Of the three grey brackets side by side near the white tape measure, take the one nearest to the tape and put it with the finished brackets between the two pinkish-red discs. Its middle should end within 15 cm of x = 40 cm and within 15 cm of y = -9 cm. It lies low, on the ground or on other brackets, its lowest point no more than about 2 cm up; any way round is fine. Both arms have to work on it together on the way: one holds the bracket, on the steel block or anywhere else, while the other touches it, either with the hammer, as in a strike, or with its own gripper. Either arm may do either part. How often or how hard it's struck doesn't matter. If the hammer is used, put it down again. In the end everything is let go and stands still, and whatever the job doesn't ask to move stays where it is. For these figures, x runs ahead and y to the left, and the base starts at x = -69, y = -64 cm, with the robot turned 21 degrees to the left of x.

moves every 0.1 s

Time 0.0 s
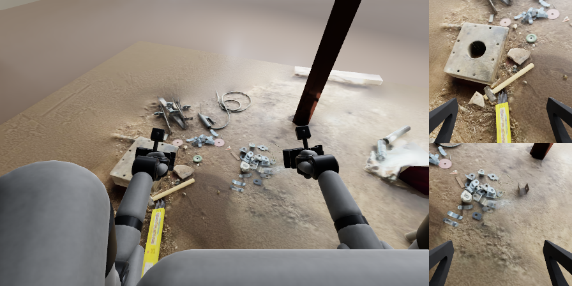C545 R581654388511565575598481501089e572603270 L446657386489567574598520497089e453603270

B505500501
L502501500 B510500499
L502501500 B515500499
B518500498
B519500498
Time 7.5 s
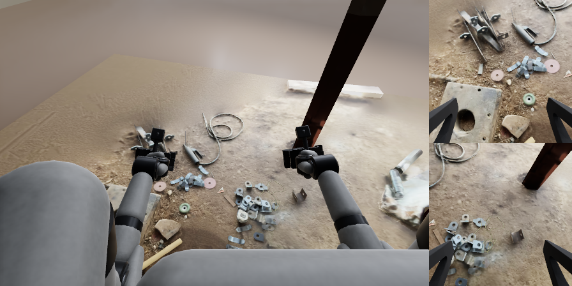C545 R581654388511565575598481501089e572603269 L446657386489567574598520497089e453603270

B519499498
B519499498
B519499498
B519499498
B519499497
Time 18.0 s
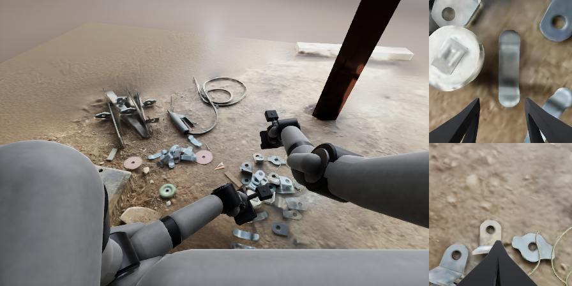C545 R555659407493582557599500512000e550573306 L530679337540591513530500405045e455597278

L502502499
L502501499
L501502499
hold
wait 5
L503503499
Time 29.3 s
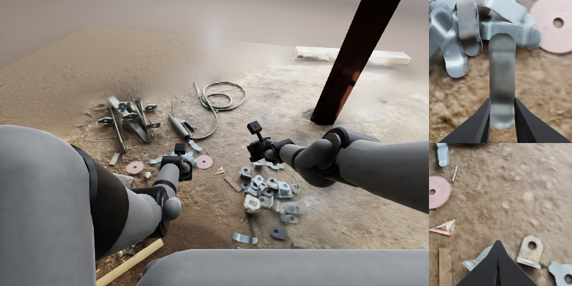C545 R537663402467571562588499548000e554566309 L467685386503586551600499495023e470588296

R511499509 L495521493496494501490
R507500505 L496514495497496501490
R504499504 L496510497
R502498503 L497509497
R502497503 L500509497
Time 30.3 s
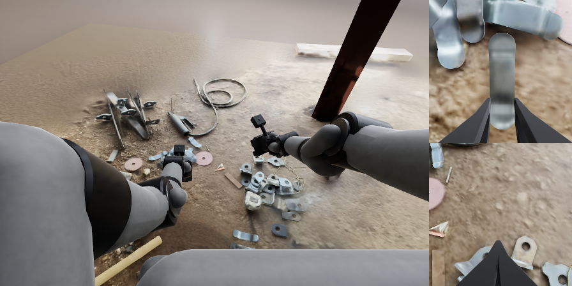C545 R539658404467571562588500547000e556560311 L466686385499587549600500500023e472586298

L498505495
L499505495
L498505496
R499502499 L499503497
R499502499 L499503498
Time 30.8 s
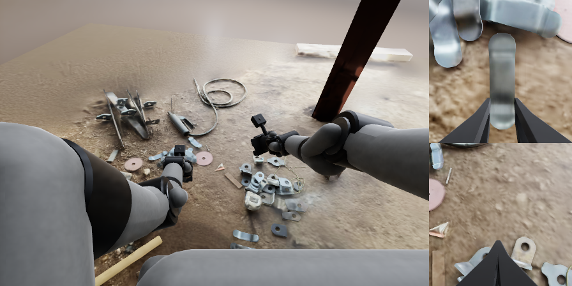C545 R540658404467571562588500547000e556560311 L467686385500587549600500500023e472586298

L499502498
L499502499
L498502499
L499502499
hold
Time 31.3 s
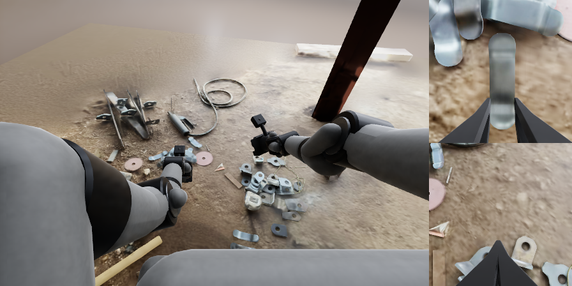C545 R539658404467571562588500547000e556560311 L466687384500588548600500500023e472586298

L500501500500500500518
L500501500500500500518
L501501500500500500516
hold
hold
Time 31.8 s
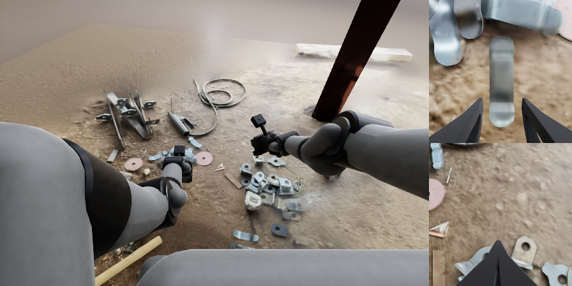C545 R539658404467571562588500547000e556560311 L467687384500588548600500500039e472587298

hold
hold
L499496500
L499491500
L493482499
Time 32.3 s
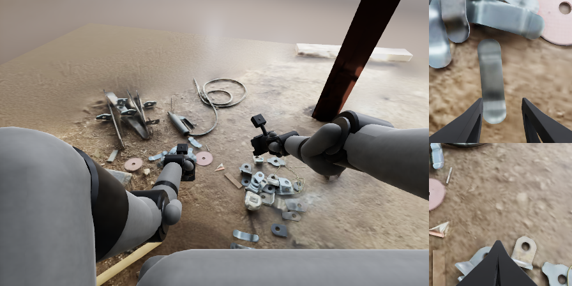C545 R539658404467571562588500547000e556560311 L469684384502588548600499499039e469590294

L488476498
L495465499
L498457499
L499472501e500511488
L497492501e503506495
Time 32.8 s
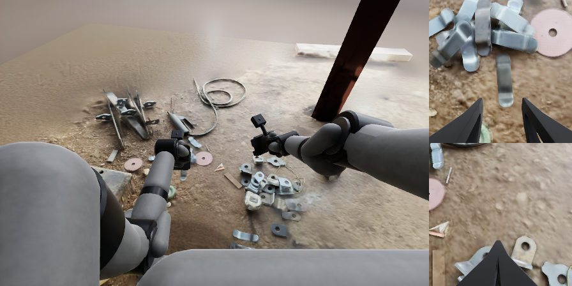C545 R539658404467571562588500547000e556560311 L466667385499587549600502500039e464597285

L500505497
L502503498
L501499501
L501499502
hold
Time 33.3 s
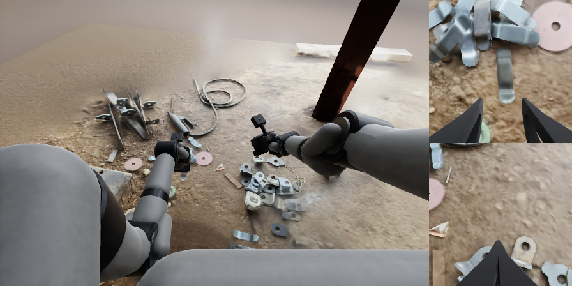C545 R539658404467571562588500547000e556560311 L466669383499588547600501500039e465598284

hold
hold
hold
hold
hold
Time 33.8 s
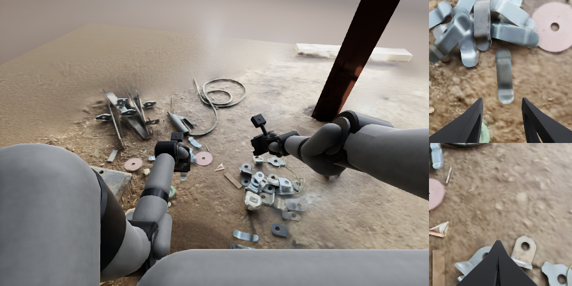C545 R539658404467571562588500547000e556560311 L466669384500588548600501500039e465598284

hold
hold
hold
hold
hold
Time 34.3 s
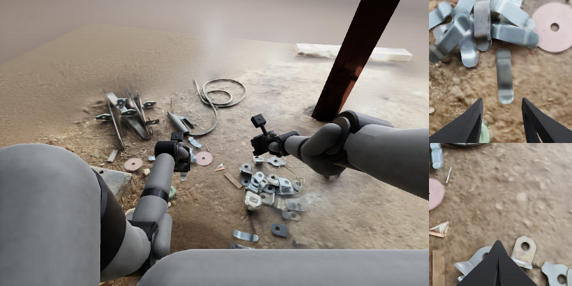C545 R539658404467571562588500547000e556560311 L466669384500588548600501500039e465598284

hold
hold
hold
hold
hold
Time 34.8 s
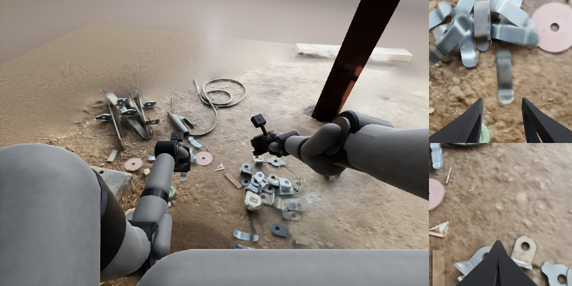C545 R539658404467571562588500547000e556560311 L466669384500588548600501500039e465598284

done
